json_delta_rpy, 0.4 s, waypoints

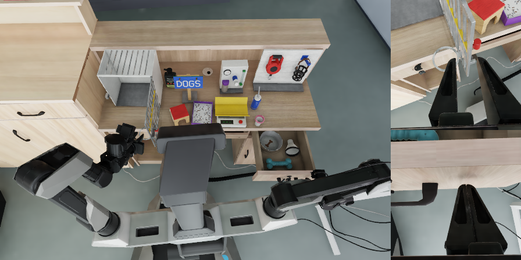R 107 -570 -59, 71 -9 -70, -12 -99 1, 0. L 287 181 232, 82 -30 -49, -38 -92 -7, 21. Camera -109 -16 997, 46 -3 -89, -10 -100 -2

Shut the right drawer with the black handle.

{"right": {"position": {"x": 52.3, "y": 1.0, "z": -3.2}, "rotation": {"roll": 0.8, "pitch": 0.6, "yaw": 1.1}}, "left": {"position": {"x": 0.1, "y": 0.0, "z": 0.2}, "rotation": {"roll": 0.0, "pitch": -0.1, "yaw": 0.0}, "grip": 0.21}}
